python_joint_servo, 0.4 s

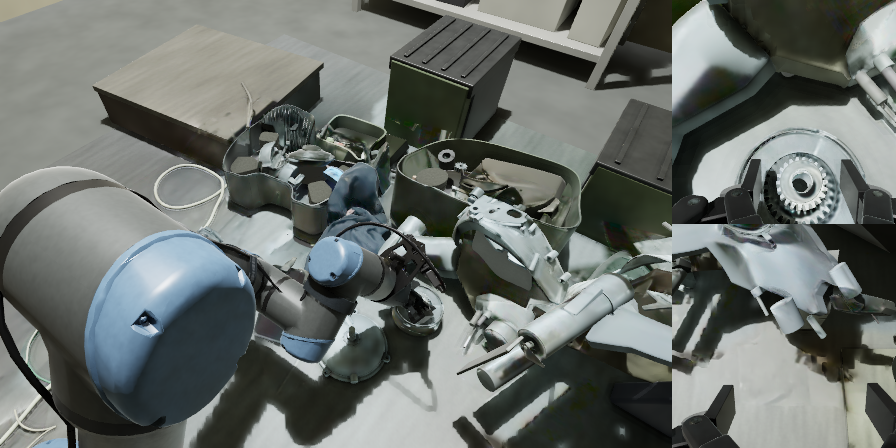R joints -71 -55 -112 -76 83 14, 379 -386 412, 47 2 -88, 4 -100 0, 88. L joints -89 -115 -125 7 71 24, 606 133 67, 56 -32 -76, -50 -87 -1, 55. Camera 136 0 822, 52 39 -76, 60 -80 1
right.servo_j([-1.244, -0.955, -1.959, -1.324, 1.447, 0.244])
right.gripper.move(0.088)
left.servo_j([-1.548, -2.006, -2.190, 0.116, 1.234, 0.419])
left.gripper.move(0.055)

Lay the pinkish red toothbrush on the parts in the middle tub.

left.servo_j([-1.529, -1.941, -2.228, 0.079, 1.224, 0.435])
